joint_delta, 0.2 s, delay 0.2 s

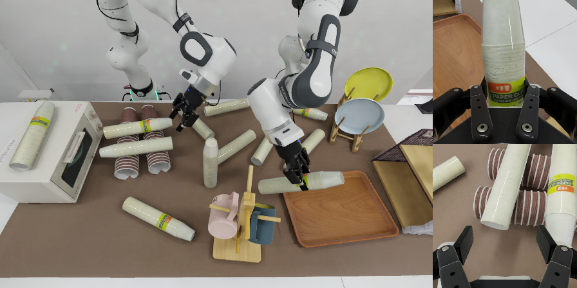R joints 63 -2 -15 -125 -42 102 133, 423 -177 176, 35 -60 -72, -90 -43 -8, 76. L joints -34 14 3 -109 62 129 -123, 679 262 181, 58 49 -65, 77 -60 24, 49. Camera 976 -44 797, -59 3 -81, 2 100 2

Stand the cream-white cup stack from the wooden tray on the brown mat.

R439315453338574521480499 L408451464376847491390460
